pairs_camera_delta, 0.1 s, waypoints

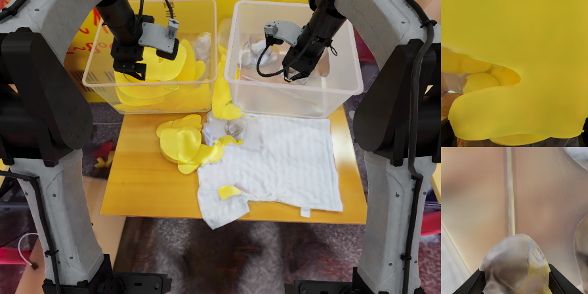R 179 -190 616, -14 32 94, 49 -80 34, 43. L -185 -211 596, 4 24 97, -9 97 -23, 88. Camera 551, -2 -45 -89

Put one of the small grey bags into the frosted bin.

R: position x=-1 y=+12 z=+37 rotation rx=+0.2 ry=+0.3 rz=-0.1 grip=-5 | L: position x=-9 y=+0 z=+34 rotation rx=+1.5 ry=+0.1 rz=+0.3 grip=-5
